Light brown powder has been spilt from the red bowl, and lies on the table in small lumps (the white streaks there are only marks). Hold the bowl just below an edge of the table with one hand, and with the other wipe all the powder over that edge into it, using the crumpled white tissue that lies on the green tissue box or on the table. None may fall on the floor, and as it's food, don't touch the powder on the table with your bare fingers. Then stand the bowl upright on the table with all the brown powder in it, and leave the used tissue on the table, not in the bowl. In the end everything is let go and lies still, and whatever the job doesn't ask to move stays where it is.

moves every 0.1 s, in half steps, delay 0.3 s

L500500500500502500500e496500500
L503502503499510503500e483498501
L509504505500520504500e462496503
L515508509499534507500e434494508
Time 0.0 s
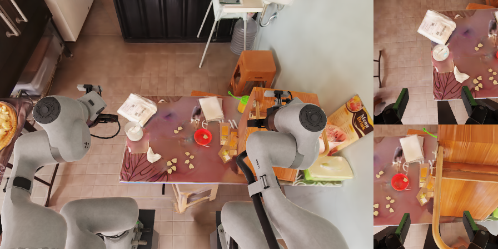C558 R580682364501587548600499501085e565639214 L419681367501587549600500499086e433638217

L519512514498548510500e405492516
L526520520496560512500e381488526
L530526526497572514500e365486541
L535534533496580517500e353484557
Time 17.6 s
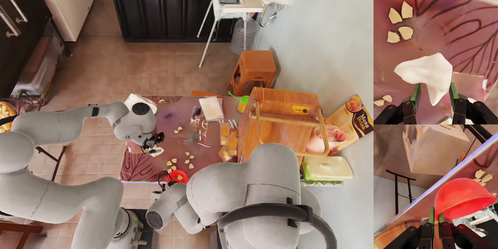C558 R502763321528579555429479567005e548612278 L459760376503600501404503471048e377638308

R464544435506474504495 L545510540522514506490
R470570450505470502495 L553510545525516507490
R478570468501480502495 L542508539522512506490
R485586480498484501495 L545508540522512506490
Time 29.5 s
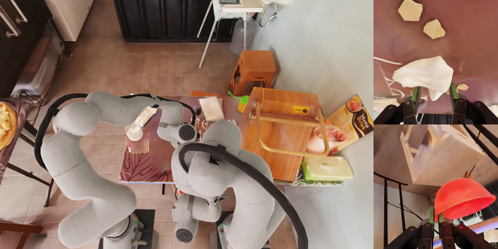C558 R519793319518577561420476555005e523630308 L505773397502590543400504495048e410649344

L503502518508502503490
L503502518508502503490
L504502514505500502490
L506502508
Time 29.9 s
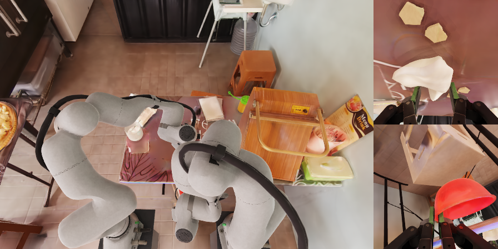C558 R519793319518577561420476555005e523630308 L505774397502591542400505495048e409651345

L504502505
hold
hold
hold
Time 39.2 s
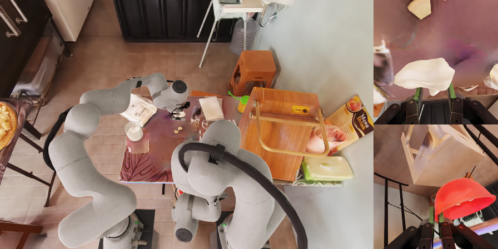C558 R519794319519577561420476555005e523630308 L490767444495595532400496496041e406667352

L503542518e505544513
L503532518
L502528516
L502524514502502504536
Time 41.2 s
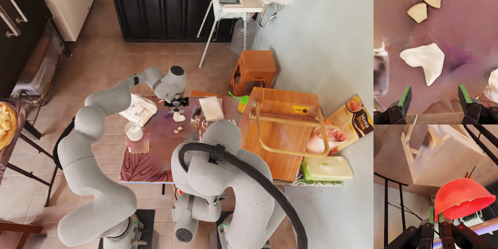C558 R519794319519577561420476555005e523630308 L487768445496600504400496495077e409677356

L513488495494498496500
L510484494496500495500
L508482494
L507484495
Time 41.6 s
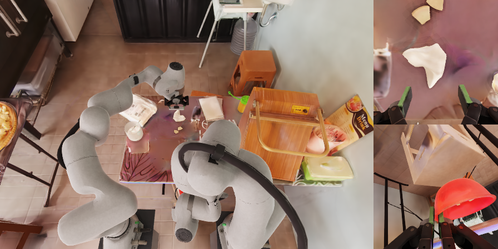C558 R519794319519577561420476555005e523630308 L488769445499600498400498495077e412680357

L501490497
L499494498
L497498499
L496498500
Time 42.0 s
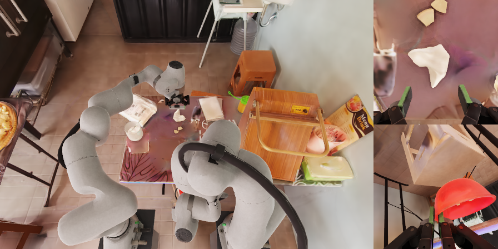C558 R519794319519577561420476555005e523630308 L490767444501600496400501495077e413680357

L496498500
L496498500
L496498500
L496498500
L496498500
L496500500
L497500497
hold
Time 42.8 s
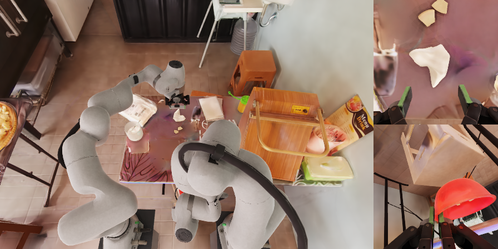C558 R519794319519577561420476555005e523630308 L490767444501600496400501495077e413680357

hold
hold
hold
hold
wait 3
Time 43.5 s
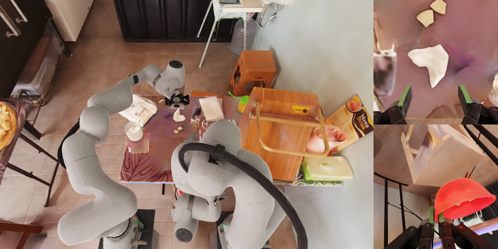C558 R518794319519577561420476555005e523630308 L489767444500600496400500495077e413680357

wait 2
R486498504500496500495 L504514500500506500500
R472498505500490500495 L507528497500516500500
R458500509500486500495 L507546497500514500500
R448502511498482501495 L511560500502510499500
R444504512498482501495 L512564504501506497500
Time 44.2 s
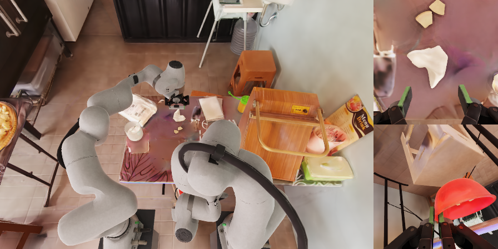C558 R518794319518577561420476555005e523630308 L489767444500600495400500496077e412680357

R444504512498482501495 L514564507503504497500
R444506512498482501495 L515554511
R444506510497480499495 L514546514
R446506510497480499495 L515532515
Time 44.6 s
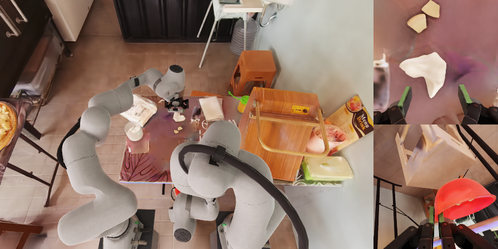C558 R512793321513577562416475549005e523630307 L488774442499600494400499501077e412681357

R445508508497482499495 L515522515
R458510504497488499495 L513516516
R472510501496492500495 L513514516
R484512498496496500495 L513514516
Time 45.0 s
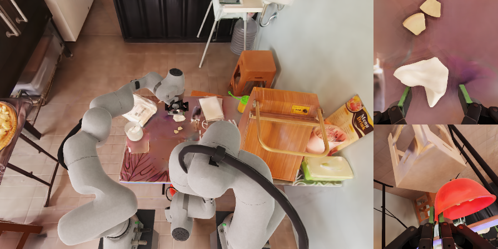C558 R505792323508577564412475541005e522630307 L488779441499600494400499501077e412683357

R490514498 L513514516
R492514497 L514512514504502498460
R492514497 L511510511501500497460
R494514496 L508504508499500498460
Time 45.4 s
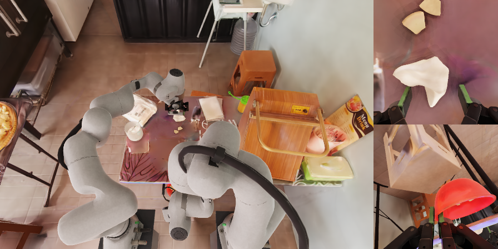C558 R502792324505576564411475538005e522630306 L488779442499600495400499501077e412684357

R496514495 L504500505499500498460
R498512494 L502498504499500498460
R500510496 L497498499498500501460
R501506497 L497498499498500501460
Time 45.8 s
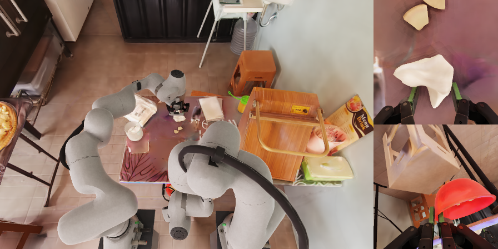C558 R501792324504577564411475537005e522630307 L490781443500600496400500502049e414686358

L497498497498500501460
L498498496
L498498494
L498498494
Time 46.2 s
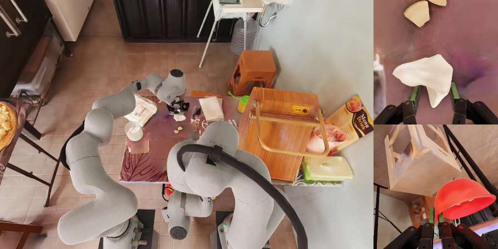C558 R501794323505578563410476537005e521631308 L490781444501600496400501502049e414686358

L498498496
hold
hold
hold
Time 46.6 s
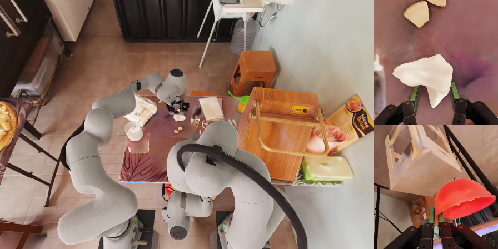C558 R501794323505578563411476537005e521631308 L490781444500600496400500502049e414686358

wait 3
L499484498508498499490
L501470497514496498490
L498470496515496500490
L492466492526494500490
L487466490533492501490
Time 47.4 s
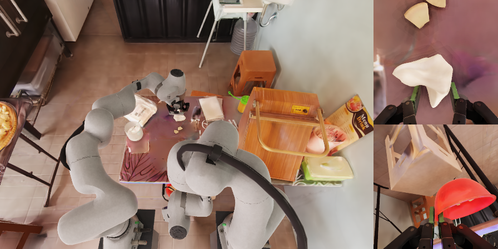C558 R501794323505578563411476538005e521631308 L490780443500600496400501502049e413686358

L485472485530492500490
L484478476535492501490e432458472
L484484476539492501490e434458471
L487490473534492499490
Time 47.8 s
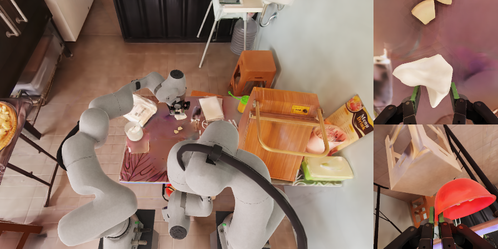C558 R501794323505578563411476538005e521631308 L491776444502600506400502500049e409683356

L490492470528494499490
L488500472519496499490
L488506477513498501490
L488512481509498501490
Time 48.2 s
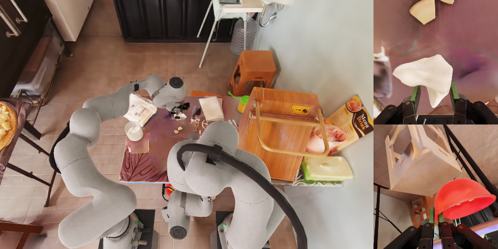C558 R501794323505578563411476537005e521631308 L490774444501598521400502496049e403681354

L489510485509498501490
L491506489506498500490
L491502489506498500490
L492500490506500500490
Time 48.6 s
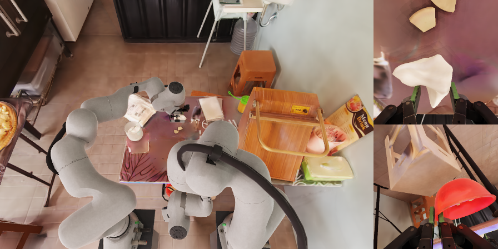C558 R501794323505578563411476537005e521631308 L490775442501597525400502495049e400680353

L492500490506500500490
L491500489506500500490
L489500489
L492498492
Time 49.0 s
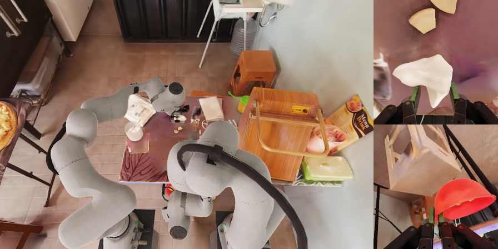C558 R501794323505578563411476537005e521631308 L490776442501597525400502495049e400680353

L494498496
hold
hold
L503500501
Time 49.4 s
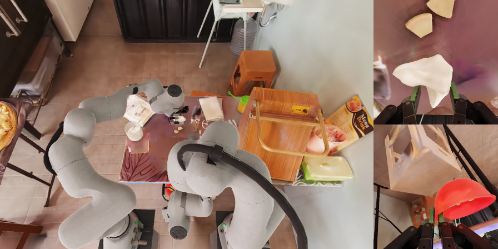C558 R501794323505578563411476537005e522631308 L489776441501596528400502495049e399678352

L503502503
L503502503
L503502503
L503502503
L503502503
L503502503
L503502503
L502504484499498498490
L501506465500498496490
L499506446
L495504435
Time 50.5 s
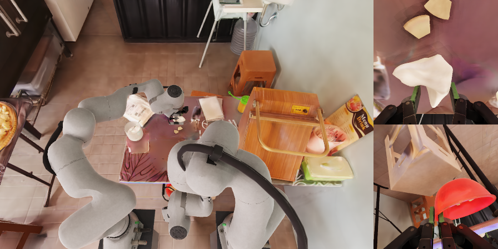C558 R501794323505578563411476537005e522631308 L489775440500596528400502495049e399677352

L491502426
L490502420
L491502417
L491502415
